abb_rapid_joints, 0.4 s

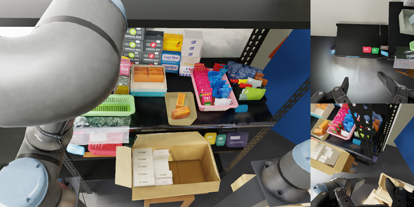R joints -132 -46 -124 -96 114 -63, 140 -557 310, 32 27 -91, 38 -91 -13, 73. L joints -6 -62 -104 -99 76 81, 229 682 393, 25 5 -97, 4 -100 -5, 78. Camera -175 125 725, 62 -11 -78, -11 -99 6
T_ROB_R: MoveAbsJ [-131.9,-46.2,-123.9,-96.2,114.3,-62.5], vmax, fine, tool0;
T_ROB_R: g_MoveTo 73.0;
T_ROB_L: MoveAbsJ [-5.8,-62.3,-103.6,-99.3,76.1,81.3], vmax, fine, tool0;
T_ROB_L: g_MoveTo 77.7;

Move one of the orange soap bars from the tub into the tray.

T_ROB_R: MoveAbsJ [-129.2,-43.5,-123.8,-102.2,114.6,-64.7], vmax, fine, tool0;
T_ROB_R: g_MoveTo 78.9;
T_ROB_L: MoveAbsJ [-3.3,-58.0,-106.2,-101.2,79.7,82.9], vmax, fine, tool0;
T_ROB_L: g_MoveTo 82.0;
